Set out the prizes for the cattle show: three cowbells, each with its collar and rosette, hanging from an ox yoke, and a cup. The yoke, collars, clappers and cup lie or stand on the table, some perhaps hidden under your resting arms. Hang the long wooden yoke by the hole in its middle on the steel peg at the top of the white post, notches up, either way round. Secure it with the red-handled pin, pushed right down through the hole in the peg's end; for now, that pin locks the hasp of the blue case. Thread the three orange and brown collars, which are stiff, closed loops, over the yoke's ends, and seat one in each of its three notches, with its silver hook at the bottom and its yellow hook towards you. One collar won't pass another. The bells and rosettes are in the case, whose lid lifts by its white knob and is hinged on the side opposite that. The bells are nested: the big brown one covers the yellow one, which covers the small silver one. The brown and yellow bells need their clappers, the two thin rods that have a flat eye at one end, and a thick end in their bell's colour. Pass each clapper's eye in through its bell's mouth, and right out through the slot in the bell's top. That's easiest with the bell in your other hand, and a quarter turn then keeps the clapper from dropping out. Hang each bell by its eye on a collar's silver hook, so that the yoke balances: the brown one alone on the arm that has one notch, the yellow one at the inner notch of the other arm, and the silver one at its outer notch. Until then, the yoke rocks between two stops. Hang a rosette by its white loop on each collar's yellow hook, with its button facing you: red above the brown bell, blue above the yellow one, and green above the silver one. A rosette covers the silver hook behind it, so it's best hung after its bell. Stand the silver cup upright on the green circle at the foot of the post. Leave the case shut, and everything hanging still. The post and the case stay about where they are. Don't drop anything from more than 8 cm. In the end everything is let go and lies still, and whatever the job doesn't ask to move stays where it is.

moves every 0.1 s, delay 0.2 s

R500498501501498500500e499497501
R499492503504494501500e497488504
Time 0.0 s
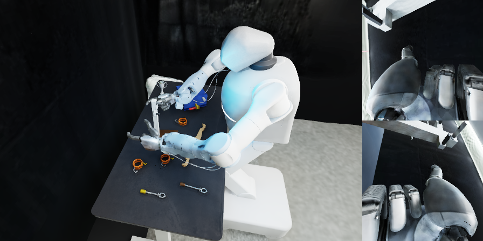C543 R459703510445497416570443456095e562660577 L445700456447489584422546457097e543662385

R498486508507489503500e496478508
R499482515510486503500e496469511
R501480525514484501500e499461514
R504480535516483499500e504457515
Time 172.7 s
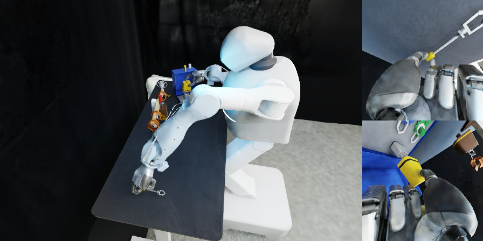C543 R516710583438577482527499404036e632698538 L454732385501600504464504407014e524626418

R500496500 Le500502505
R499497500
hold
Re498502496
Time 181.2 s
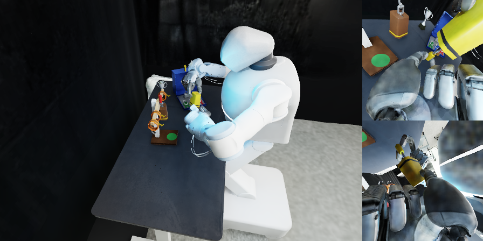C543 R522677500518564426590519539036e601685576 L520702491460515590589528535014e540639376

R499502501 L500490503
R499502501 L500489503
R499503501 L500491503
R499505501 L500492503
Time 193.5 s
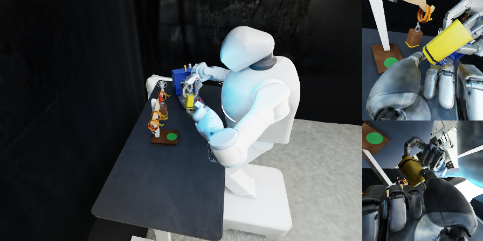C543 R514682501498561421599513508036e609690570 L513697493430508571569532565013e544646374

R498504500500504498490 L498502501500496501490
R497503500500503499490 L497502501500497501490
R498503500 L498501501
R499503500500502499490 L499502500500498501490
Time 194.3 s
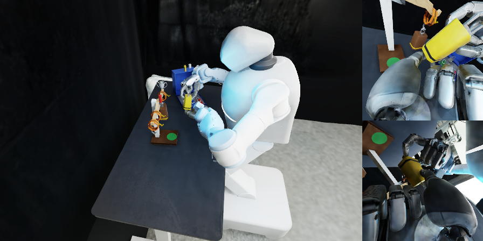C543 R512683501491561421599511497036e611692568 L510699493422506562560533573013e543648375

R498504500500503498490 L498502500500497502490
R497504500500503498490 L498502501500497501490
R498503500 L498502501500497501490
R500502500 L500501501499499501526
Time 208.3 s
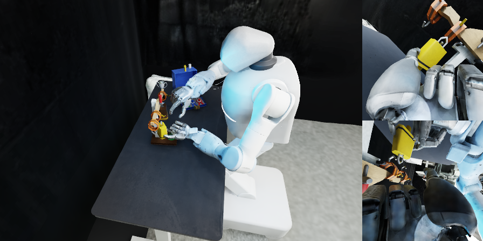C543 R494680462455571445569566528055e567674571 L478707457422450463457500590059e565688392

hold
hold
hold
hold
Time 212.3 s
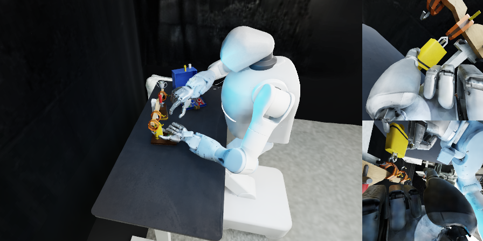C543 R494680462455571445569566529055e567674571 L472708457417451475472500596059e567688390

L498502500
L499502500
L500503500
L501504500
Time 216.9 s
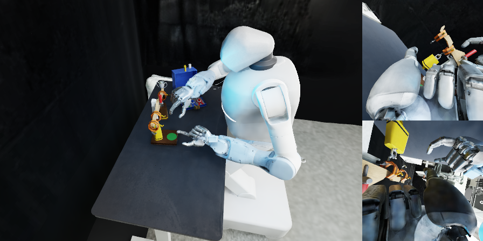C543 R494680462455571445569566529055e567674571 L504704441414462467469488594071e615690388

hold
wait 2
R501501500e500499501
R502503499502499500500e498496502
R504506499504498500500e496493503
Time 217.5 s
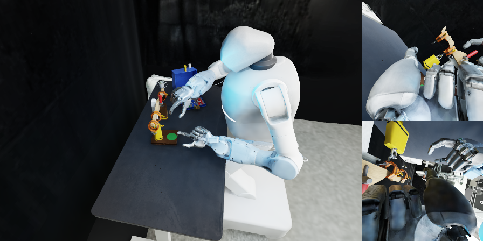C543 R494680462455571445569566529055e567674571 L504704440414462467469488594071e617689388

R506511499506497500500e494489505
R507515500508496500500e492485506
R508519502509496500500e492482507
R508522506510497500500e492480508
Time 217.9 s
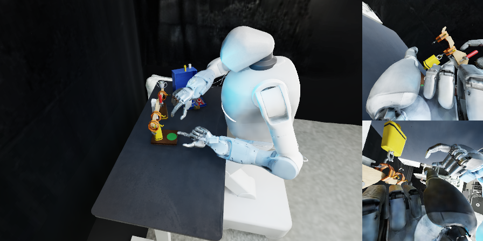C543 R496685461458575449568563537055e565669573 L504704440414462467469488594071e617689388

R506524511512497500500e492477509
R506527517514497500500e492474509
R504531525515498500500e494471510
R501531532515500500500e496469511
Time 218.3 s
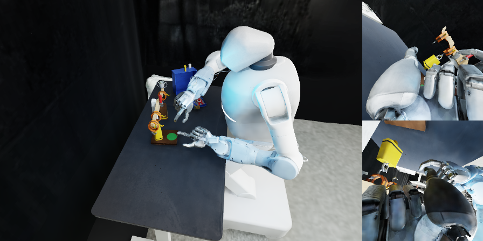C543 R500696465460583462566555552055e562659576 L504704440414462467469488594071e617689388

R499530540516501499500e498468511
R498529548516502499500e501468511
R497527555516504499500e504467511
R496524561516506499500e506467511
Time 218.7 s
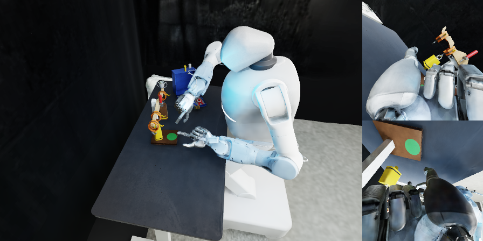C543 R500709482462591483567540563055e561646581 L504704440414462467469488594072e617689388

R496520566515507498500e509469511
R496516570514508498500e512470511
R498512572514510499500e514472510
R501509572513511498500e516474509
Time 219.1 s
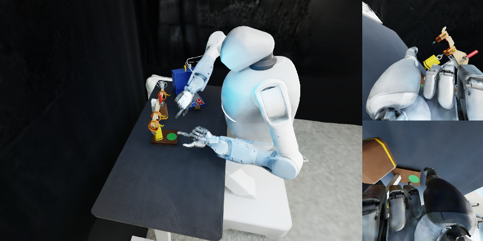C543 R499719511464593509574523563055e564633586 L504704440414462467469488594072e617689388

R504506571511511498500e518476509
R506504568509511498500e519479508
R509502565508512498500e519481508
R511500560507512499500e520484507
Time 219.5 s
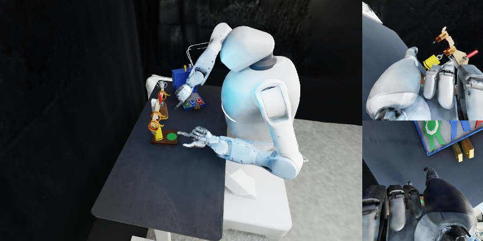C543 R501723541471591530584510553055e572622589 L504704440414462467469488594072e617689388

R513499554506511499500e519487506
R515499547505510498500e518489506
R515500540504509499500e516492505
R514500534502508499500e514494504
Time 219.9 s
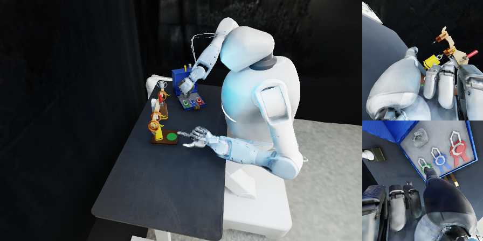C543 R507723565479588543592503539055e579616592 L504704440414462467469488594072e617689388

R512500528501507499500e512495503
R510500521501506499500e510497503
R508500514501504499500e507499502
R505501508e504499501
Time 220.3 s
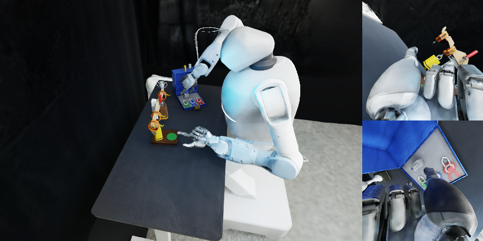C543 R512723578485587547596500529055e584614593 L504704440414462467469488594072e617689388

R502501503e501500500
hold
hold
hold
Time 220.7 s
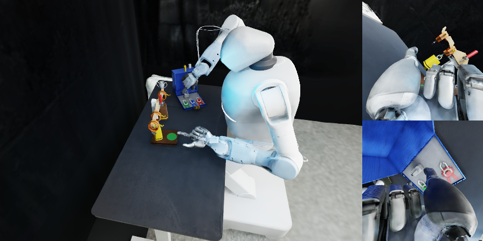C543 R514723579487587548596500528055e586614594 L504704440414462467469488594072e617689388

hold
R499506502500502500490
R498511503500502500490
R499513504
R499513504500501500500
R499512503
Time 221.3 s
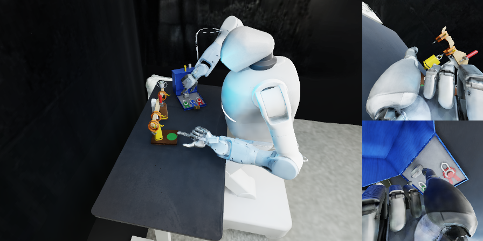C543 R513727581487587548597500526047e584615594 L504704440414462467469488594072e617689388

R499509502
R499507502
R499507502
R500507502
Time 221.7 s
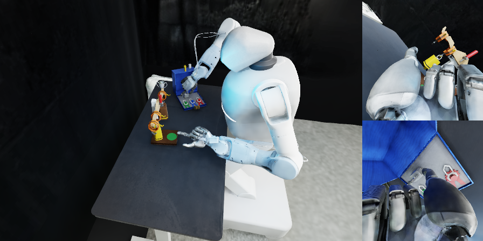C543 R513731582488587548597500525047e581618593 L504704440414462467469488594072e617689388

R500504501500501501460
R500501500500501501460e503504502
R500500499500500500469
R501500500500500499469
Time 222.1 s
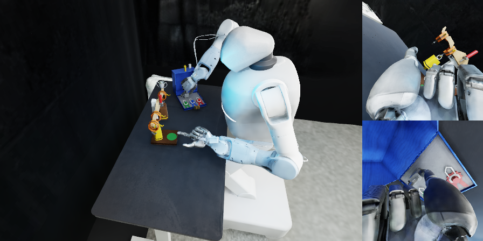C543 R512732582487587548597501524035e580619593 L504704440414462467469488594072e617689388

R500500500500500500469
R500494500
R500488500
R500487500
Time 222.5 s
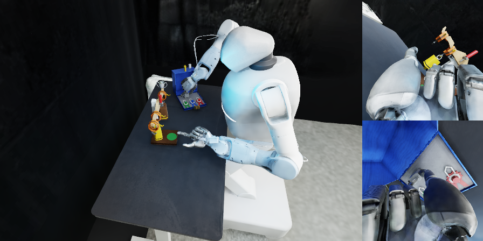C543 R513731582487587548597500525035e582619594 L504704440414462467469488594072e617689388

R500487500
R500486500
R500486500
R500493501
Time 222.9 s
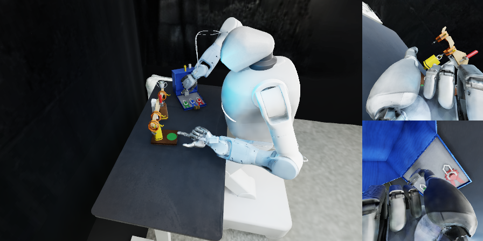C543 R513726582487587548597500525035e585617594 L504704440414462467469488594072e617689388

R499499501
R500500500
hold
hold
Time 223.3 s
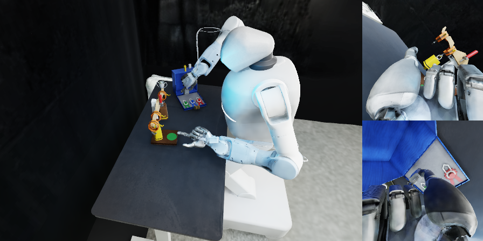C543 R512724582487587548597501525035e587615594 L504704440414462467469488594072e617689388

hold
L500500502e499500500
L499498506498502501500e497501500
L497496512495504503500e493502499
L496495518492505504500e489503498
L496493523489507505500e486503497
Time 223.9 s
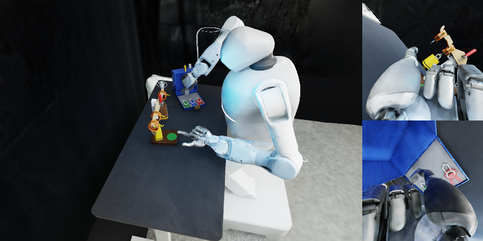C543 R513724582487587548597500525035e587615594 L504703443414459471472491596072e615690388

L496492528487508506500e483503496
L496492531485509507500e480503495
L497491533483510509500e477502495
L498492534481509511500e475502495
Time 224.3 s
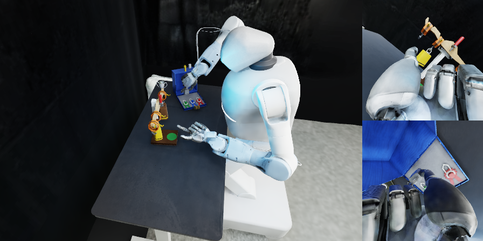C543 R513724582487587548597500525035e587615594 L502700455416447490484508598072e608691387

L499493534479509513500e473501495
L500494534477509515500e471499494
L500495532475508516500e470497493
L500496529474507518500e469495493
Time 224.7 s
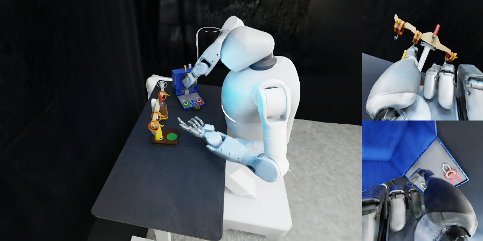C543 R513724582487587548597500525035e587615594 L503697471429433521493537593072e597691385

L500498526474506521500e469494493
L500500522474505523500e469492494
L499500518473504525500e469489493
L498500513474503527500e470487492
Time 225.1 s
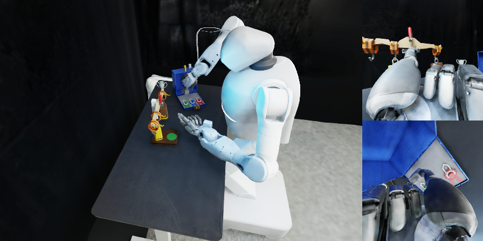C543 R513724582487587548597500525035e587615594 L503697483454430555484567572072e584689382

L497500509475502528500e471486493
L496501507476502529500e472484493
L495501503477502531500e474483493
L495500500478502531500e476482493
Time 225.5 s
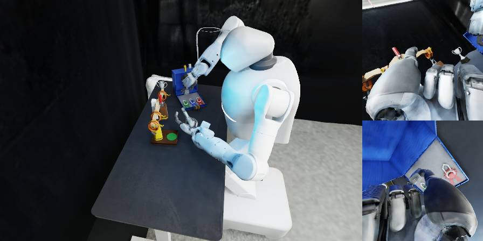C543 R513724582487587548597500525035e587615594 L503697488485444582454577545072e572683379

L495500498480503531500e478481493
L495499495482503531500e480480493
L495499493483503530500e482480493
L495500492484504529500e484480494
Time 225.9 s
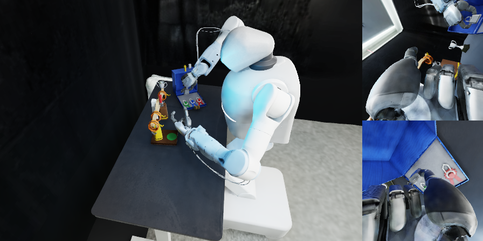C543 R513724582487587548597500525035e587615594 L502698488510470595422557526072e562675377

L496500491485504527500e487481494
L497501490487505525500e489482494
L497502490488505523500e490484495
L498501490489504520500e492485495
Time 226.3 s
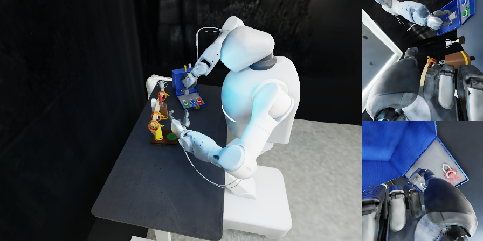C543 R513724582487587548597500525035e587615594 L500699484523499597406526523072e556667374

L498501490491504517500e494487496
L498502491493504515500e495490497
L499502493495504512500e496492498
L499501495496503508500e497494498
